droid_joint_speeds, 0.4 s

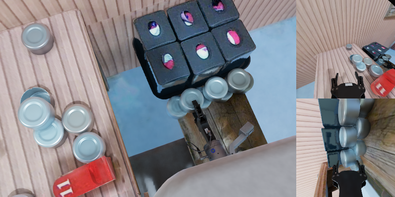R joints -15 2 -27 -38 113 -16 48, 279 -152 -194, 93 2 -36, -36 -1 -93, 69. L joints 44 16 -59 -120 -13 25 -68, 262 435 185, 77 -28 -57, -36 -93 -3, 70. Camera 128 73 862, 22 -8 -97, -32 -95 0

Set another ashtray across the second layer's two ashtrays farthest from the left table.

[-0.61, 0.52, -0.30, -1.36, -0.16, -0.33, -0.68, 0.01, 0.00, 0.00, 0.00, 0.00, 0.00, 0.00, 0.00, 0.00]
